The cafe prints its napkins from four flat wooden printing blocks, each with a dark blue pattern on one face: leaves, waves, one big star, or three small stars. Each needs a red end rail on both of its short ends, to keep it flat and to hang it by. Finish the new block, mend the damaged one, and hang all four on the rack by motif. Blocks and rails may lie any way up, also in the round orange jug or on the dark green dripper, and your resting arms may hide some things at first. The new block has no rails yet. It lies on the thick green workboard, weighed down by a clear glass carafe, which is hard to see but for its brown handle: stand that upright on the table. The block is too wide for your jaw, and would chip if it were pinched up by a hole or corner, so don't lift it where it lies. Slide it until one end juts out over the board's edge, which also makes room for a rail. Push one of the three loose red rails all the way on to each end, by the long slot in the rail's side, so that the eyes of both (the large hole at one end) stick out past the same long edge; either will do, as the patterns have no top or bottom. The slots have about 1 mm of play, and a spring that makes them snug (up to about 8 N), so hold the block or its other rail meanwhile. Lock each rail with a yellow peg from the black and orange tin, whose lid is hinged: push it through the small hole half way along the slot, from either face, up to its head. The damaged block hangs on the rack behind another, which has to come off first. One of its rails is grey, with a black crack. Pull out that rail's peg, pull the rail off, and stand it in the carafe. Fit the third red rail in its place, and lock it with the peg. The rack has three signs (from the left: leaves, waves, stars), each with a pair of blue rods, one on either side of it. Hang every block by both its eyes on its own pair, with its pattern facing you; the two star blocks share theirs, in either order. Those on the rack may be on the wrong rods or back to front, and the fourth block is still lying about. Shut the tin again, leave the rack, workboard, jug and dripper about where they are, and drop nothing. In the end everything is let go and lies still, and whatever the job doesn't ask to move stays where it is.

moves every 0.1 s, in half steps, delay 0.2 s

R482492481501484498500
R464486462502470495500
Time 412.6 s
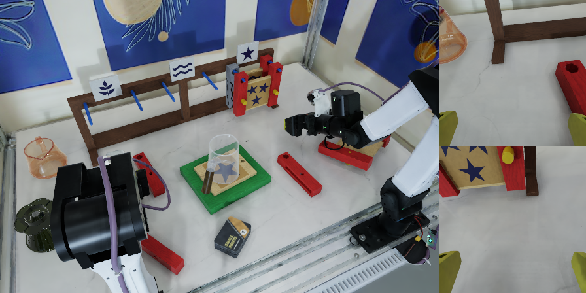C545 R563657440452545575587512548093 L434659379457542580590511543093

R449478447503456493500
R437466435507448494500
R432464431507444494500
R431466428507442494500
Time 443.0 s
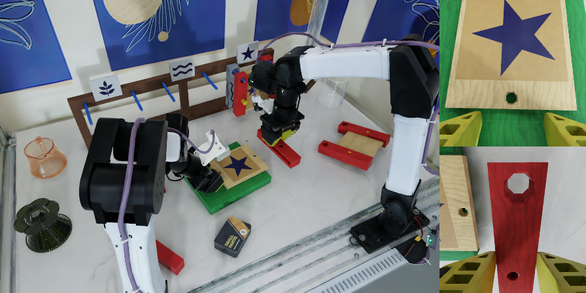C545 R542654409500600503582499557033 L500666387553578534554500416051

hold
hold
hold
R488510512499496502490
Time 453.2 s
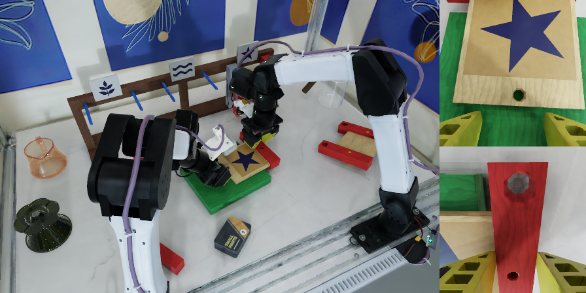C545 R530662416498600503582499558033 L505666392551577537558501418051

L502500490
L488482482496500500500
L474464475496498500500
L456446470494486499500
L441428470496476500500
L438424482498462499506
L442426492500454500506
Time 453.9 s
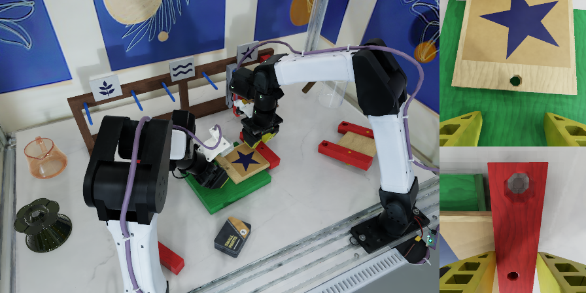C545 R530662416498600503582499558033 L501664389550579536560498420051

L444438497498446499500
L443446501496442500500
L439446504496440500500
L437444505498438499500
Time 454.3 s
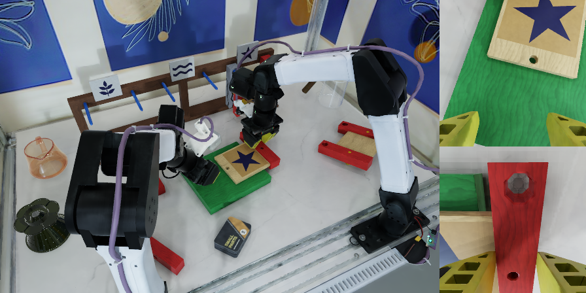C545 R530662416498600503582499558033 L493657386541581543575498434056

L435442504498438499500
L435440504500438500500
L435438504500438500500
L436434507502436501500
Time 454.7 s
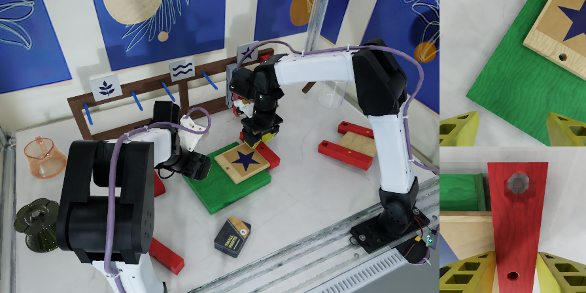C545 R530662416498600503582499558033 L486654386527583548590496457056

L434426511504436502500
L434418515506436501500
R499482497 L433416514508436501500
R498466499 L432418512508434501500
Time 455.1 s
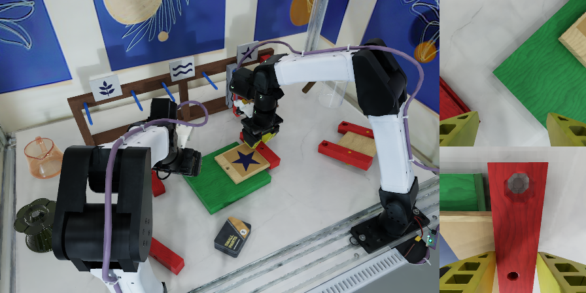C545 R530662416499600503582499558033 L478653385512587548598495483056

R495448498 L431428507507434503500
R487434501 L430436506507436503500
R475426493 L430468506507436505500
R467422481503500503490 L429496508505434504500
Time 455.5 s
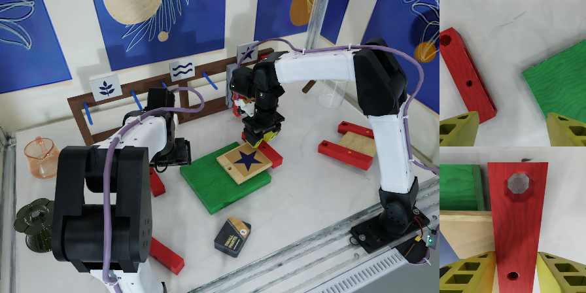C545 R531660415501600502582498558033 L471648386498588547599497511056

R452438459 L438528508505442504500
R439458440501502498490 L442550507505448504500
R435478430500506496490 L447560507507454505500
R454494451498510495490 L459532515511466505500
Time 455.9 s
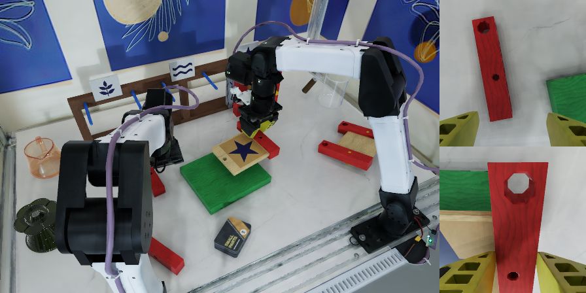C545 R526649412498600503580499560033 L463652385484590541593499537056

R457526459500512491490 L468500523515476505500
R459552458499514488490 L476474529517484505500
R451560457500512489490 L480472526515488505500
R450552460501510494490 L480474522513490506500
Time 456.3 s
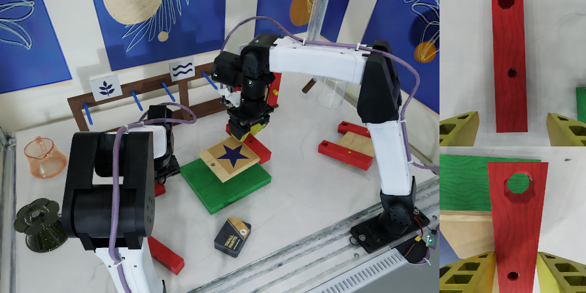C545 R519644403498600504580500561033 L460661383478591536587501549056

R452548470502510496490 L482474521513492506500
R456546485503512499490 L485476520511494505500
R458544490504510502490 L489478515509496504500
R459546495505508502490 L494482513506498501500
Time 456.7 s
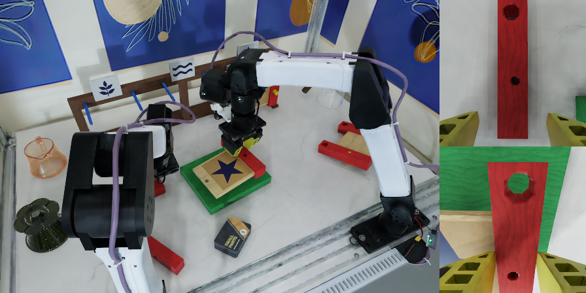C545 R515650395503600502580497560033 L458660384476589538586501552056

R462546497505508502490 L498484510
R468552499504506502490 L500486509
R474556500503506499490 L501492503
R476558500503506497490 L502494501
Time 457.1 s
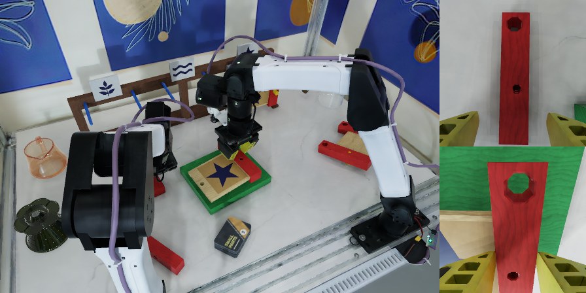C545 R513651393501600503581497559033 L457659386474588540585500553056

R476556500503506499490 L503496499
R476554500503506499490 L503496499
R478550501503506499490 L503496499
R477542503503506499490
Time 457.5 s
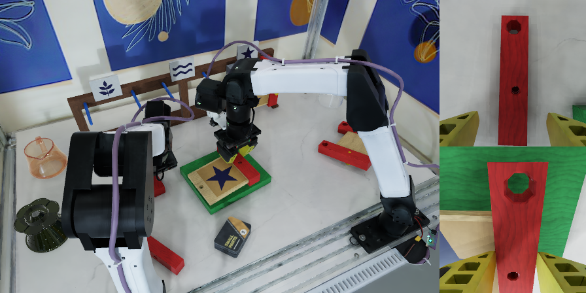C545 R513654393502600503581497559033 L457659386474588540585500553056

R478540501 L503496499
R480540502
R480540502
R480540502
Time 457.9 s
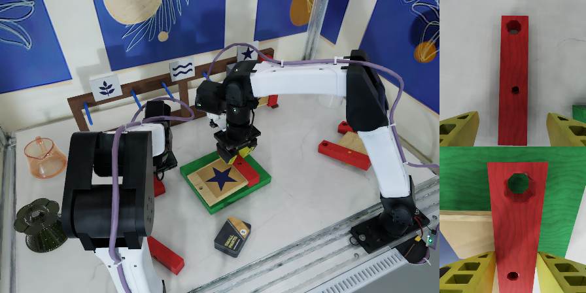C545 R512655393501600503581497558033 L457658386474588540585500553056

R482534501
R487518501
R492502503
R497494503 L501504498
